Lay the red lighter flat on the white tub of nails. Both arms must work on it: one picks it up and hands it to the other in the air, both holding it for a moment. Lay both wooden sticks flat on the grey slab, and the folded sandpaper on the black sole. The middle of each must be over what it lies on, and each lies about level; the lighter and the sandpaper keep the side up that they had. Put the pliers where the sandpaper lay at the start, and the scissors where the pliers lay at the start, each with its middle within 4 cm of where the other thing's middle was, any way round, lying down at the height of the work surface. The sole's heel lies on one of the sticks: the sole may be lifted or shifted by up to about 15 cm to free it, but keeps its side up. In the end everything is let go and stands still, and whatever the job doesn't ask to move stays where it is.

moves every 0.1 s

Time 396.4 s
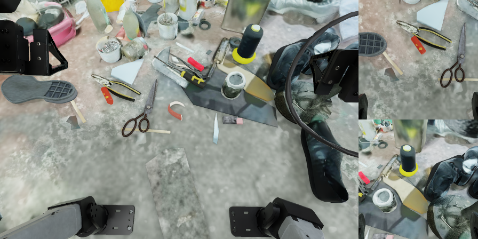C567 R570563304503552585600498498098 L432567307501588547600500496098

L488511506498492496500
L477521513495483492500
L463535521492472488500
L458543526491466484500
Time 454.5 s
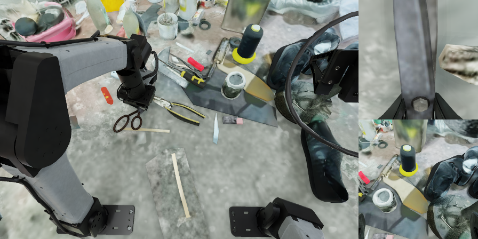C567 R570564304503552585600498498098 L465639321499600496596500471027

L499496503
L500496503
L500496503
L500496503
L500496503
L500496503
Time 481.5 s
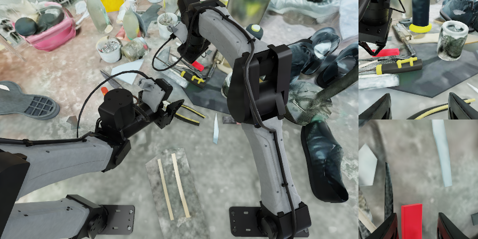C567 R511636372496594534572479567038 L495615319568528567570499429054

R506533491493502497500
R507532490493502497500
R507533490492502496500
R508539488491502496500
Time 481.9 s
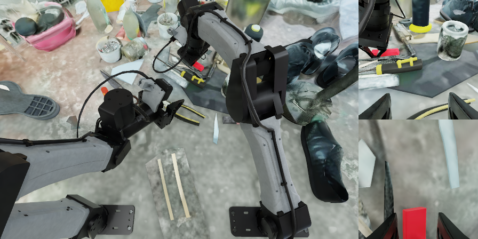C567 R511638372496594532572480567038 L495615319568528567570499429054

R508544488491502496500
R508544487490502496500
R509544486490502495500
R509544486490502495500
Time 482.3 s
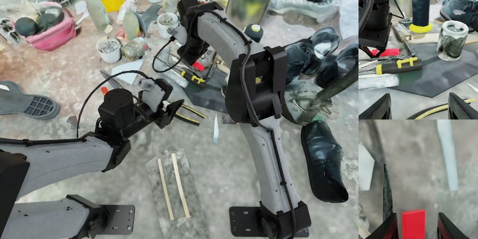C567 R510638372496594533572480567038 L495615319568528567570499429054

R509544485490502495500
R509544485490502496495
R509544485490502496495
R509544485490502495490
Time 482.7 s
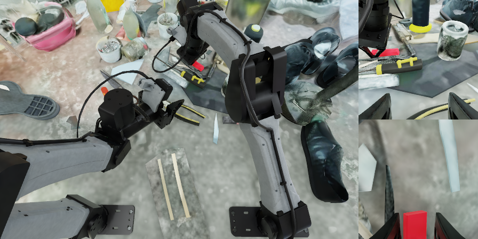C567 R510638372495594533571480567032 L495615319568528567570499429054

R510543485490502495490
R511543485490503495490
R512543486490503495490
R513542486490503495490
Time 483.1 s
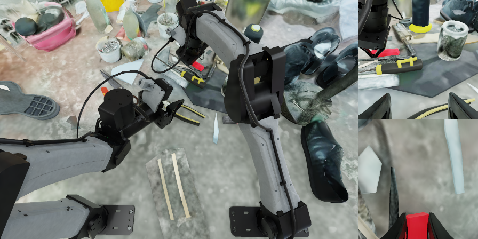C567 R509638372495594532571481568021 L495615319568528567570499429054

R513542486490503495490
R513542486490503495495
R513542486490503495495
R513542486490503495495
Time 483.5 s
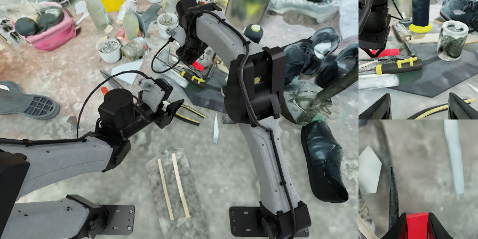C567 R509638372495594532571481568020 L495615319568528567570499429054

R513542486490503495505
R513542486490503495500
R513542486490503495500
R513542486490503495500
R513542486490503495500
R513542486490503495500
R513542486490503495500
R506518494496502498500
R499494501501500500500
R498477503504500501500
R498460505507500502500
R501450496506511504500
R504438488505521506500
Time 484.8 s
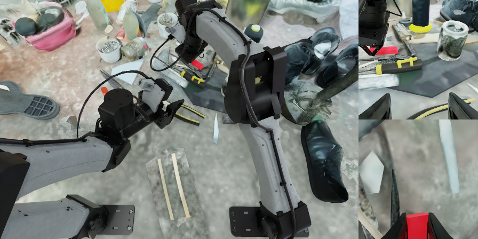C567 R508634372494594534573481565020 L495615319568528567570499429054

R506439478502534507500
R509450470499543507500
R512467466496549506500
R515478465495553505500
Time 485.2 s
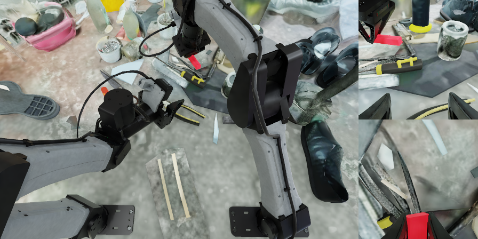C567 R508622362501596529593488535020 L495615319568528567570499429054

R516480465497555503500
R516476466500556502500
R515471467504556500500
R516469466506556499500
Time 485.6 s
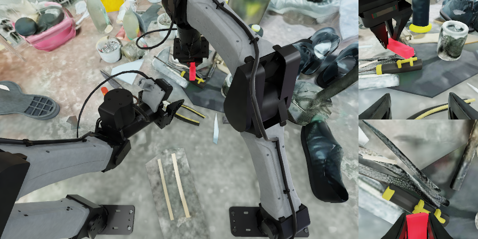C567 R510620350514597518598489487020 L495615319568528567570499429054

R514472464507555497500
R512476462507554496500
R502482459507547495500
R493486456508541495500
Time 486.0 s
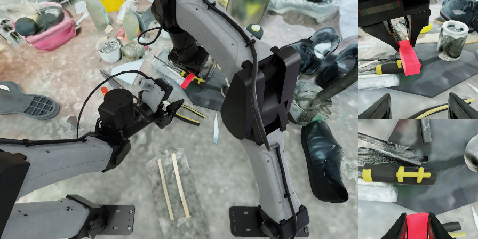C567 R510617339524597511584485447020 L495615319568528567570499429054

R486489460507529495500
R484491465506519496500
R494490479506512497500
R505488489505508497500
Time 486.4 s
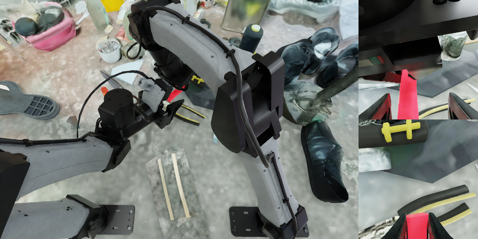C567 R501619326529596507571484432020 L495615319568528567570499429054

R511485497505506498500
R512485499504504498500
R512485500504503498500
R512486500504503497500
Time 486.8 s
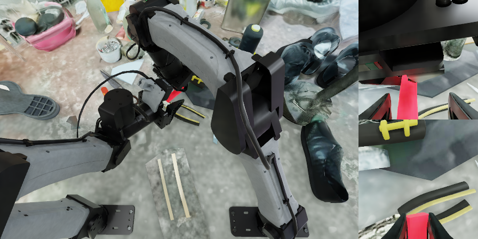C567 R500618326529596507570484430020 L495615319568528567570499429054

R512486500504503498500
R512486500504503498500
R512486500503502498500
R512486499503502497500
R511486500504502498500
R511486500504502498500
R512486500504502498500
R512486499503502497500
